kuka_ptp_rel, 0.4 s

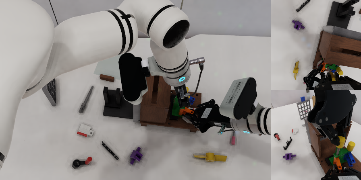R joints 29 92 -127 -67 -82 -36 118, 392 -86 63, 34 62 -70, 87 -48 0, 9. L joints -93 -98 157 45 -108 -56 -149, 403 -55 145, 9 -25 -96, 98 17 5, 14. Camera 94 51 776, 46 2 -89, 4 -100 0

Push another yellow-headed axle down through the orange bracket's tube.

R: GRIP(0.0)
L: PTP_REL {A1 0.69, A2 -1.46, A3 0.25, A4 -1.53, A5 0.23, A6 0.77, A7 0.86}
L: GRIP(0.0)
